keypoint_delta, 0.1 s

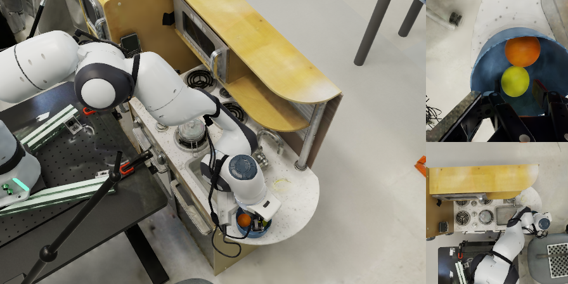R 143 1251 515, 20 98 1, -1 -1 100, 47. Camera 1363, 0 84 54, 100 0 0

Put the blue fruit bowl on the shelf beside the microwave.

R496483501499500505499500496
